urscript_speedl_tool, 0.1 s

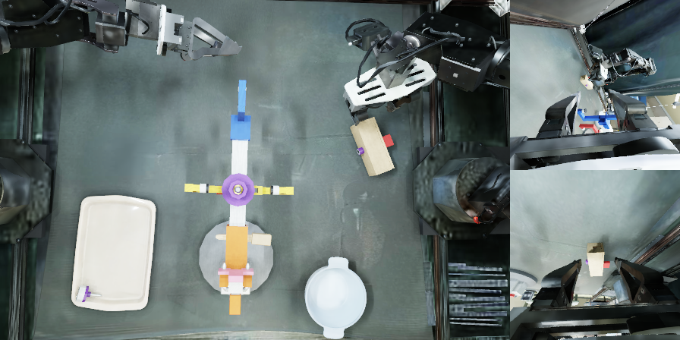R 264 628 154, 8 97 -24, 94 1 34, 66. L -15 509 224, 96 27 -1, 25 -91 -34, 56. Camera 699, 5 100 7, 100 -5 0

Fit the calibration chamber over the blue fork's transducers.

speedl(in_tool([-0.001, 0.007, 0.003, -0.05, -0.02, 0.01]), a=5) # right
rq_move(8) # right
speedl(in_tool([0.000, 0.000, 0.000, 0.00, 0.00, 0.00]), a=5) # left
rq_move(46) # left
